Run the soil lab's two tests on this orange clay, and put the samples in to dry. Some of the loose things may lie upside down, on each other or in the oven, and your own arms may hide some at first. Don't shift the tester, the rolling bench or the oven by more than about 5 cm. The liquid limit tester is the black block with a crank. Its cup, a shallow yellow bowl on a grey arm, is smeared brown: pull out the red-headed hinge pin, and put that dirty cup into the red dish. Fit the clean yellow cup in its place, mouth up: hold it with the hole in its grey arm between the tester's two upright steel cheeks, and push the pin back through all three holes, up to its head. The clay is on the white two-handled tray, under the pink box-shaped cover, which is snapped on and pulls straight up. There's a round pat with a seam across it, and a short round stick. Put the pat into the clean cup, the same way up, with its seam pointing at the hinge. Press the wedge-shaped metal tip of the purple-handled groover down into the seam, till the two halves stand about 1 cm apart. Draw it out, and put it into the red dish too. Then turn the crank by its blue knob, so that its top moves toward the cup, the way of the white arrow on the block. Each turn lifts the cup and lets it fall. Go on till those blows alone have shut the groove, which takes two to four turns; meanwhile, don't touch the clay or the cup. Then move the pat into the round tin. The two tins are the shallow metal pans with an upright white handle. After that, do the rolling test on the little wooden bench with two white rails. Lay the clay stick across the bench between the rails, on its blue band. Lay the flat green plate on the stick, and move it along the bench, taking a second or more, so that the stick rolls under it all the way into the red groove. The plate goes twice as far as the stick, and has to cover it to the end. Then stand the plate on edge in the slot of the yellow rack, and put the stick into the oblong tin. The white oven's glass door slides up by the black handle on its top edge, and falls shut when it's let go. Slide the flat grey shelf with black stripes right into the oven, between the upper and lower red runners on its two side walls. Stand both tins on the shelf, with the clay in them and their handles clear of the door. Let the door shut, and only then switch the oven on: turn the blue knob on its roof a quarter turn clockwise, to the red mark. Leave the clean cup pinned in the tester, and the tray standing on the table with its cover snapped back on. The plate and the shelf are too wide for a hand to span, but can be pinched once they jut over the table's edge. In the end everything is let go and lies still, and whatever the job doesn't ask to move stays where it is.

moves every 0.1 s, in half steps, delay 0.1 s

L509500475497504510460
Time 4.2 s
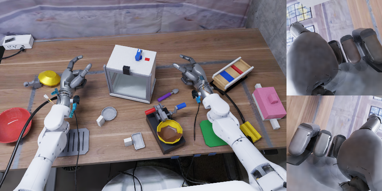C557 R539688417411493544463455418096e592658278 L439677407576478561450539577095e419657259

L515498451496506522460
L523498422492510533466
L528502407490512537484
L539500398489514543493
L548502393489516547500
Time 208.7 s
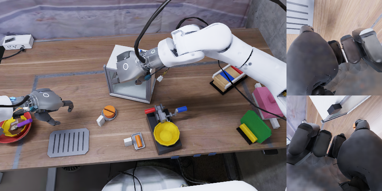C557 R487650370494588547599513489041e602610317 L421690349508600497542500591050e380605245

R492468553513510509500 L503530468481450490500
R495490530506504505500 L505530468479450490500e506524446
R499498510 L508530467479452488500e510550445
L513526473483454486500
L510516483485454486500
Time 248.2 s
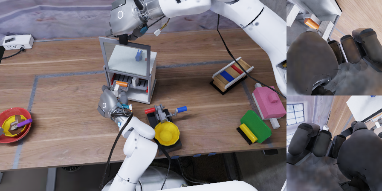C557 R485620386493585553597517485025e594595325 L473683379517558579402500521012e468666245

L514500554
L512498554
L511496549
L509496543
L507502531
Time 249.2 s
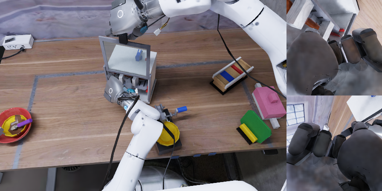C557 R485620387493584553597518485025e594595325 L477684394516558580402500520021e474661258

hold
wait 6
L496500483
L490498465
L482498446
L479500437
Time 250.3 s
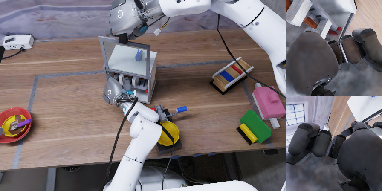C557 R485620387493584553597518485025e594595325 L475683389517557580402501520022e471663253

L465498432498504500500
L453496431498506500500
L430494438500514502500
L421494447500522502500
L410494454500522504500
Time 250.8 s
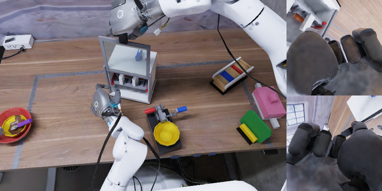C557 R485620387493584553597518485025e594595325 L466681376524557578404502528022e460667240

L414490462502522504500e393494430
L423494467500522504500e411486432
L427498468500518504500
L454500479500510502500
L479502490
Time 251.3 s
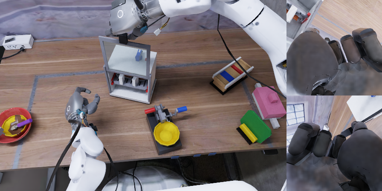C557 R485620387493584553597518485025e594595325 L448679369537557573410501544022e437666226

L500504496
hold
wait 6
R500516500
R500532500
R500550500
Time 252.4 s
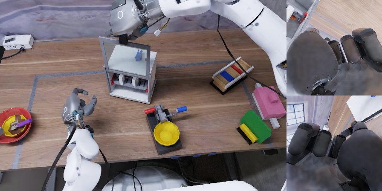C557 R485621386493584553597518485025e594596324 L447679368537558573411501545022e435665224

R500558500
R500570500
R500578500
R500586498
R500588498
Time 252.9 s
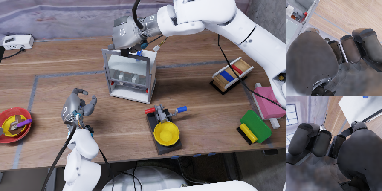C557 R485637386493584553597518485025e596604322 L447679368537558573411501545022e435665224

R500584498
R500578498
R500568500
R500560500
R500550498
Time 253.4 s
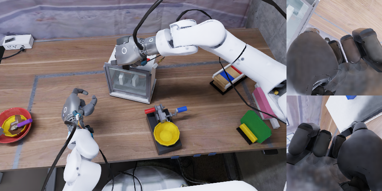C557 R485655386493584553597518485025e597612319 L447679368537558573411501545022e435665224

R500542498
R500526500498500500524
R500512500498500500524
R500504500500500500517
hold
